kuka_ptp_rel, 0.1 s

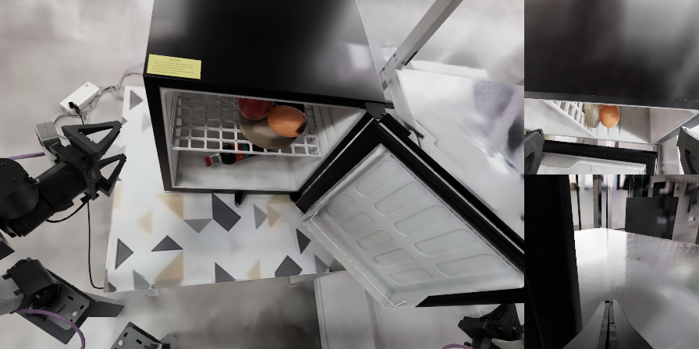R joints -62 151 150 8 -50 5, 425 -691 354, 97 -21 8, -22 -98 1, 0. L joints -15 39 48 -17 -11 -92, 284 103 375, 99 -9 -13, 13 0 99, 88. Camera 115 -163 871, 48 4 -88, 47 -85 22

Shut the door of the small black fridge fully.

R: PTP_REL {A1 0.05, A2 -0.49, A3 -0.96, A4 0.40, A5 0.12, A6 -0.03}
L: GRIP(89.5)
